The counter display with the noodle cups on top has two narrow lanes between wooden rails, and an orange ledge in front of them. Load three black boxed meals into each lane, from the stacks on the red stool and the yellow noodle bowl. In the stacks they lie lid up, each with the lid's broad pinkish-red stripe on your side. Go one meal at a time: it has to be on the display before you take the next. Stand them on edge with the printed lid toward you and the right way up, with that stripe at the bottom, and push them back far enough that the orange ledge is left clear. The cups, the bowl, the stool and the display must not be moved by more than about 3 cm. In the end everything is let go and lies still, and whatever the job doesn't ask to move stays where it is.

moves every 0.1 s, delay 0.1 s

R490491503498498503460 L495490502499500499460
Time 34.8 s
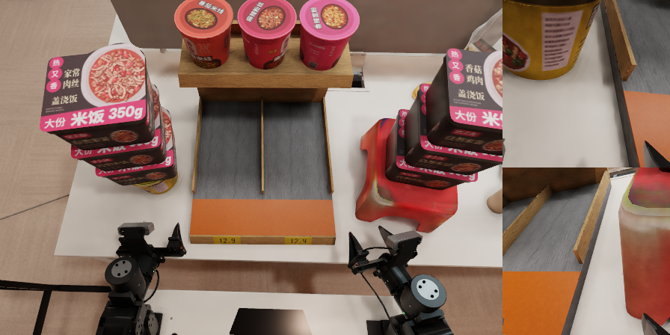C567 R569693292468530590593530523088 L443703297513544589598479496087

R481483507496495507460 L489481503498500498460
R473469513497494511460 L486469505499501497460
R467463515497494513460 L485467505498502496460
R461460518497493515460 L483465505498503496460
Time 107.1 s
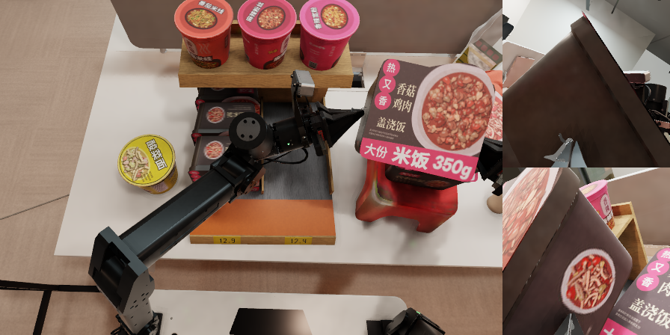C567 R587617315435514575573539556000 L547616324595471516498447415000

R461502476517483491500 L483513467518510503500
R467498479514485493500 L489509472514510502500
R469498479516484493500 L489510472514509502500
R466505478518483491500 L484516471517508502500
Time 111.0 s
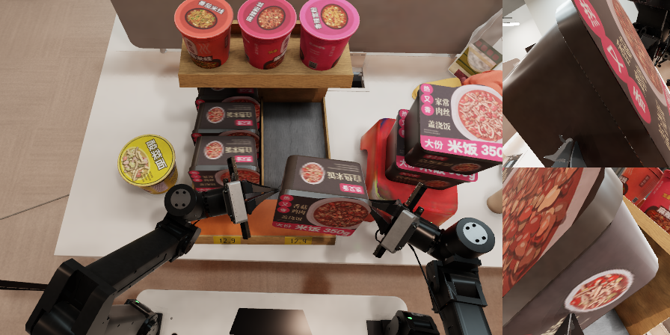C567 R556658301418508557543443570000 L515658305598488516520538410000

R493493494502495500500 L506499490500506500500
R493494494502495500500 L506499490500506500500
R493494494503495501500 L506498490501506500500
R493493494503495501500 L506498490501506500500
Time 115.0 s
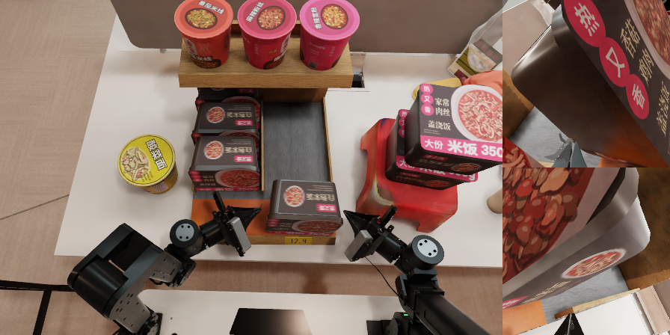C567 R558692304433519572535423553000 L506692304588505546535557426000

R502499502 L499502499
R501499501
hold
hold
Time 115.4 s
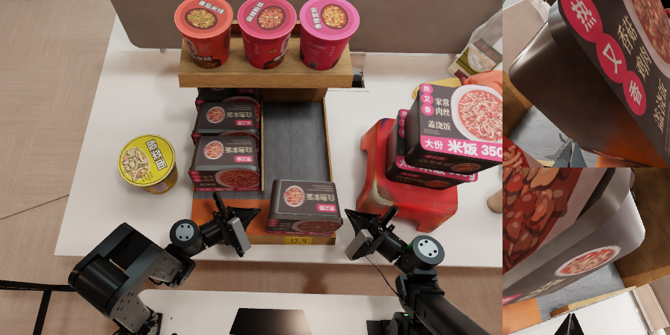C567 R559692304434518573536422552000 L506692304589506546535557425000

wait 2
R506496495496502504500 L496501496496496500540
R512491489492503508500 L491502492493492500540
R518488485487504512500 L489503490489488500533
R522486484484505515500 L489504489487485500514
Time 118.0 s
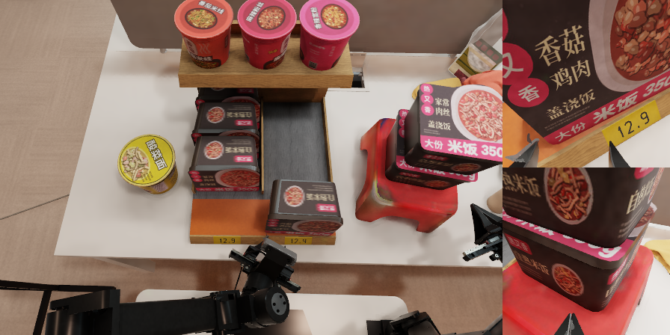C567 R619663299467522592594501534000 L516697284534546582589514456043

R526486513494502516500 L517505500495482500500
R523488513494502514500 L515504501497484500500
R519488517493500515500 L513504503500483499500
R518486522491498517500 L515504506503482498500
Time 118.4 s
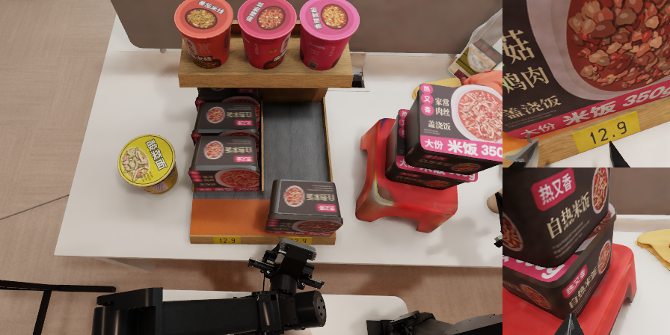C567 R629659304466523591594518530000 L525699284519552583595511472043

R513489518493498514500 L511502505504485498500
R508489520492498515500 L506501506508487498500
R507486526490496517500 L506499506511488498500
R504490520492497513500 L503498505510491499500
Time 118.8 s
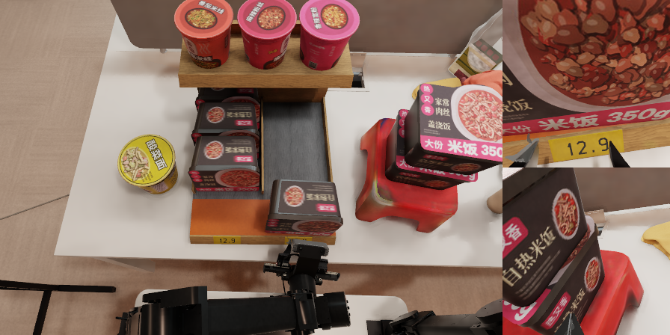C567 R636654313459526587588536530000 L531701285505549587599508489043

R499493518491497515500 L499496506509494499500
R498489523490496516500 L499495509509495499500
R494491523490495517500 L499494516508496500500
R492494518490496517500 L498493522506497500500
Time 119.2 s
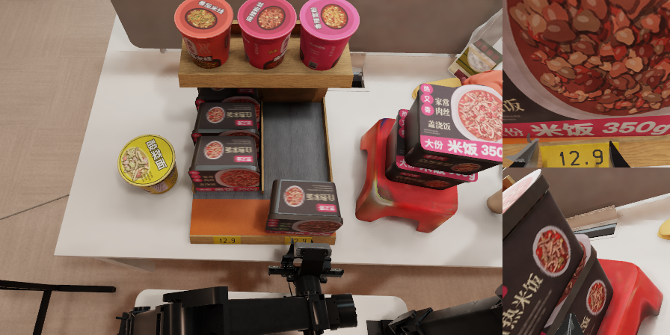C567 R637650323450528582579554530000 L532702287500542591600506497043

R492496511492497514500 L497493527505498501500
R491497508494498512500 L498492527504499501500
R493497503497499507500 L499492532503499500500
R496497501499499504500 L499493537
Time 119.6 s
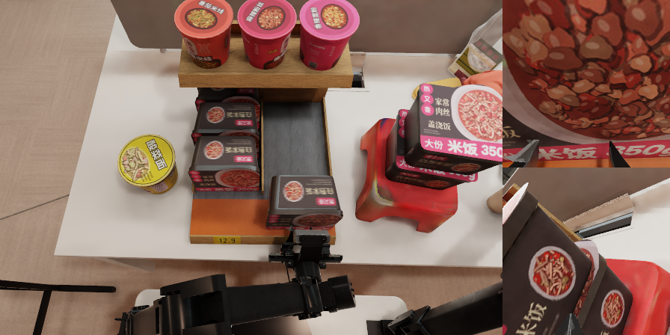C567 R635650327443529577570567526000 L532702296499540592600506498043

R498497499 L499493539
R498498499 L499494537
R497497499 L499495531
R498497499 L499496520
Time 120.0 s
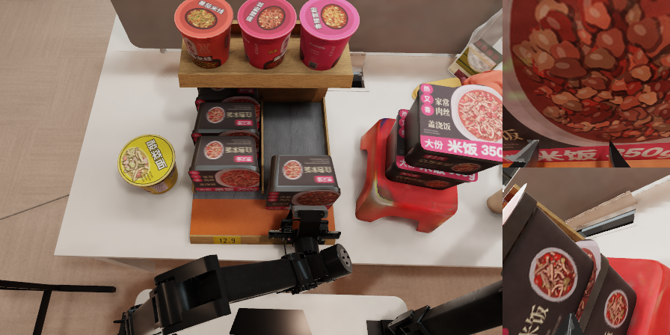C567 R635650328442529577568569526000 L532701309499539592600504499043

R498497499 L499498516
R498497500 L500498516
R499497500 L499498517
R500498500 L499497515
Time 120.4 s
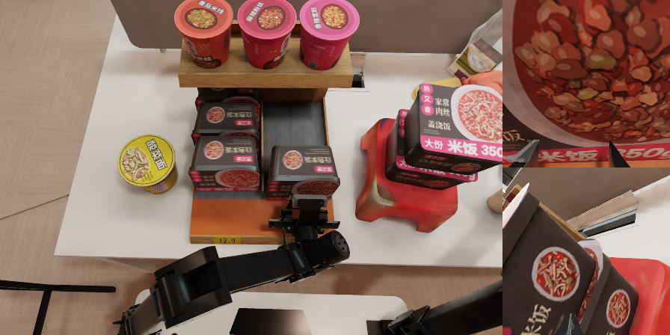C567 R634650327442528577568569526000 L532701315500539592600505498043

L499498512
L499498511
L499498511
L499497511
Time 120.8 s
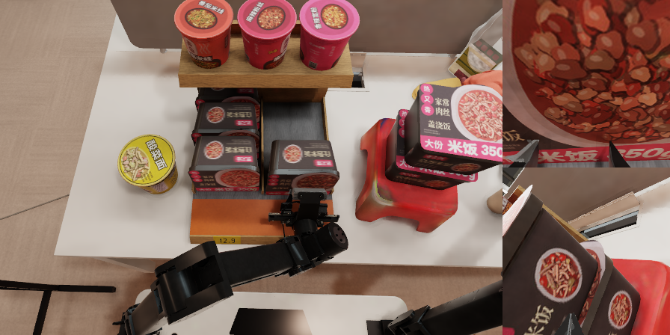C567 R634649327442527577567569526000 L532701319500539592600505498043

L498497510
L498498507
L498498505
L498498504
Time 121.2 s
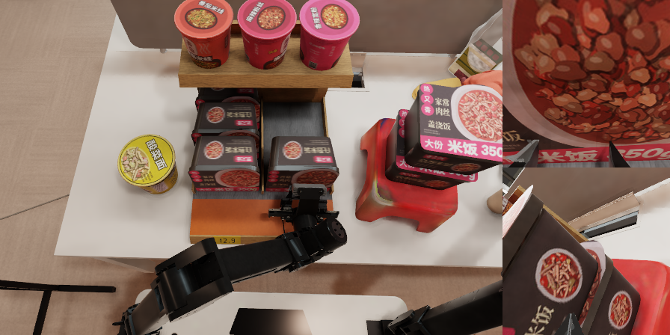C567 R634649327442527577567569527000 L532701321500539592600505498043

L498498503
L498498503
L498498503
L498498503
L498498502
L499498501
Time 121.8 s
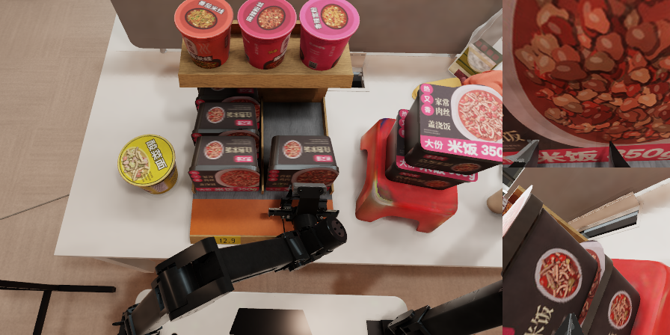C567 R634649327442527577567569526000 L532701321500539592600505498043

L499498501
L499499501
hold
hold
L503490491499503497460
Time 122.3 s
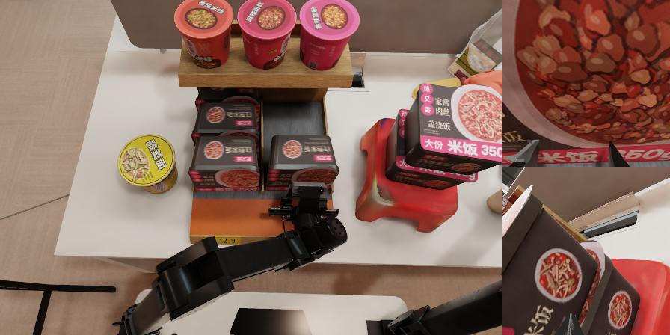C567 R634649327442527577567569526000 L532701322499539592600505499043

L507481482498506494460
L518471477496511490470
L530469475493516488490
L537467482492518487500
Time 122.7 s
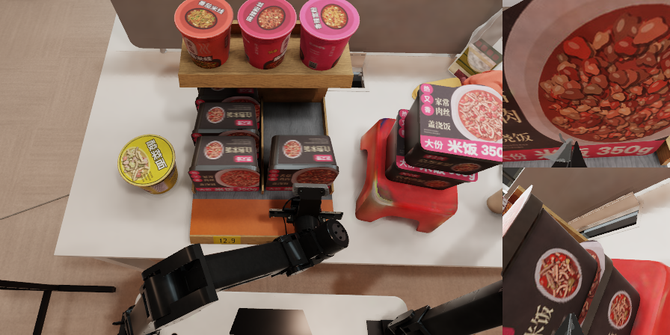C567 R634649327442527577567569526000 L535692317508539592600498493000

L542465488492519487500
L543464492493519487500
L541465494493519487500
L538464498493520487500
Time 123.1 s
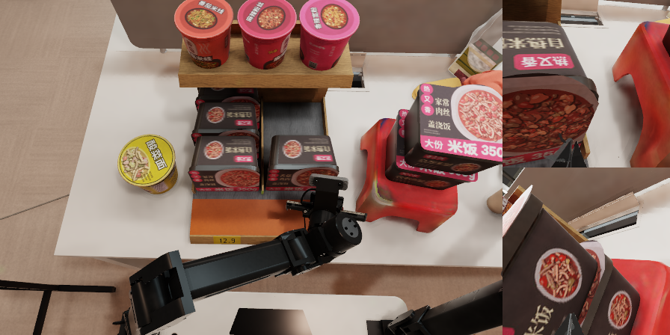C567 R634649327442527577567569526000 L549678315532543585594479475000

L535464502493520487500
L532465506494520487500
L531467508494520487500
L528473513494520487500
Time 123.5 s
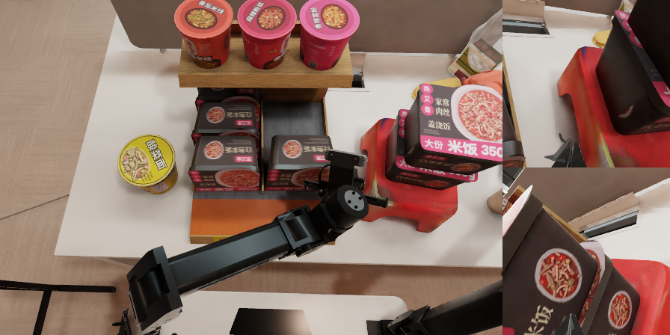C567 R634649327442527577567569526000 L560663319555540573582461459000

L525476516495520487500
L523479518495519486500
L522480519496520485500
L521484513496518486500
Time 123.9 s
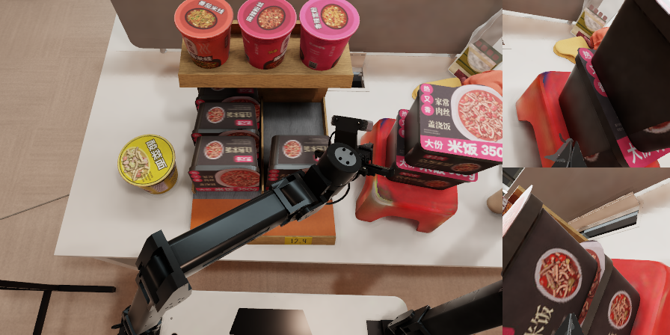C567 R634649327442527577567569526000 L567654330573533560566446449000

L519487506497516488500
L517489501497513490500
L516490497498512492500
L511492495499509494500
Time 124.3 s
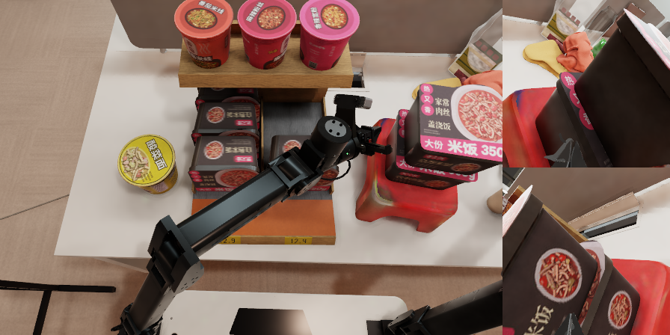C567 R634649327442527577567569526000 L571651338584525549552436444000

L510493494499509494500
L512493494499509494500
L513494494499510494500
L512495495499509494500
